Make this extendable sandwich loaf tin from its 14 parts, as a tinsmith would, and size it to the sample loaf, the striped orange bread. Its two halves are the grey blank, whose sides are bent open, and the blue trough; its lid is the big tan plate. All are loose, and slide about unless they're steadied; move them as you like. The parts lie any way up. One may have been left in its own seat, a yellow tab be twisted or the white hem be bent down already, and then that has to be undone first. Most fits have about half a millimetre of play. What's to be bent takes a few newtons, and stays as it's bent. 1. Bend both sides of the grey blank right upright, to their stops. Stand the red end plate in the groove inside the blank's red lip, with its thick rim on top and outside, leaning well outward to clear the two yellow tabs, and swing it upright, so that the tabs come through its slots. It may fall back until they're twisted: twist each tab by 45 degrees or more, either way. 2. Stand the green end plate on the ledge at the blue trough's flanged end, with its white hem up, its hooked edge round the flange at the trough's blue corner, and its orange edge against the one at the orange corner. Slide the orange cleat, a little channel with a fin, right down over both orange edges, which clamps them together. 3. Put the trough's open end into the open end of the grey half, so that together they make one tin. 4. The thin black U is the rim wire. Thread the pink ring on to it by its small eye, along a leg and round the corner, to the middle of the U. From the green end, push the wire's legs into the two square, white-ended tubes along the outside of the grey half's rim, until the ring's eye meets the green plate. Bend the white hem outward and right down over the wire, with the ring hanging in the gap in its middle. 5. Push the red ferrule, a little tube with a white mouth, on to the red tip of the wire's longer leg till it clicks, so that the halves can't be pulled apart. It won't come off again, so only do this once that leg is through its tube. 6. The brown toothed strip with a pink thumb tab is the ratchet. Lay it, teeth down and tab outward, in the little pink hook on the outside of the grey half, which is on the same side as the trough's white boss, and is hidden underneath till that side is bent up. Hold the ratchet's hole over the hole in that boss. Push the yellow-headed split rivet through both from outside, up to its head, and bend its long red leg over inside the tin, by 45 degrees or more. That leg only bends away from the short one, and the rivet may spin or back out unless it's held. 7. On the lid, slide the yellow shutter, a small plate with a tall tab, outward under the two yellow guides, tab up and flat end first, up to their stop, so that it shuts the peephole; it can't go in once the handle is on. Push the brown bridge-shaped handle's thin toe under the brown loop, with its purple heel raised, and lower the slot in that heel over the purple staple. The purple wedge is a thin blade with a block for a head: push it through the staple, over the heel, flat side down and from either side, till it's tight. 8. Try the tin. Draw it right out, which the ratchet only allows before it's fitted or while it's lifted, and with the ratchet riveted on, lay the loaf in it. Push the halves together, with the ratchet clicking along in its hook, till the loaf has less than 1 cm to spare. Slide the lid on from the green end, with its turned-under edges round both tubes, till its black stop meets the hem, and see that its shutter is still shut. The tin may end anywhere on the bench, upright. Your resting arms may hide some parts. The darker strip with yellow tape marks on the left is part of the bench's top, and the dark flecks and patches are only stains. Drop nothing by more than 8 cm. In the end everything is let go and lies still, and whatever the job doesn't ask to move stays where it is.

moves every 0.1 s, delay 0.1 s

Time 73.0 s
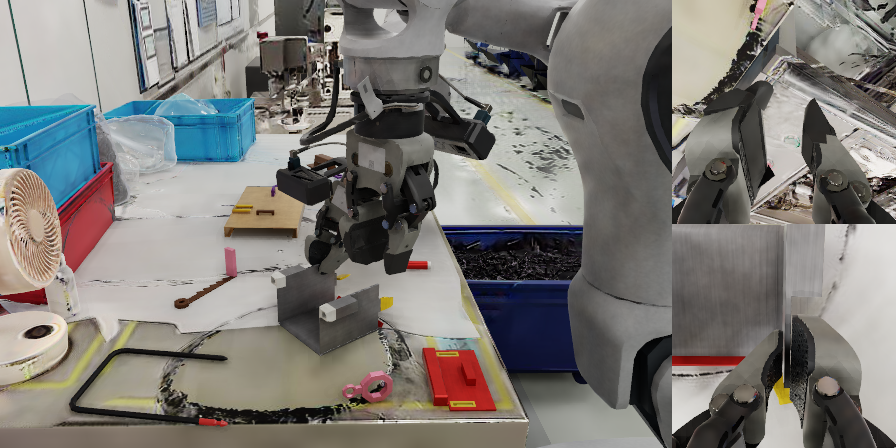C522 R495587421452584476439488578005e536507510 L511560367499600500563500422014e579456366

R505503497503499502497
R504503499
R503502501496499495496
R502502503492499492496e499501518
